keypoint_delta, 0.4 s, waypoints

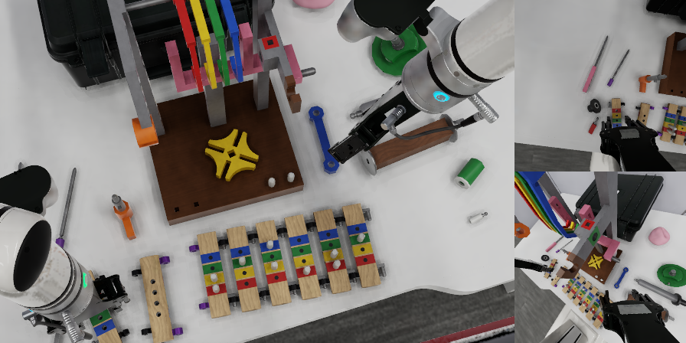R 111 701 298, -34 94 6, 64 19 75, 61. L -184 794 116, 0 100 0, 89 0 45, 42. Camera 822, 0 94 34, 100 0 0

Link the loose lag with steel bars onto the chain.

L500516501496500498504500502
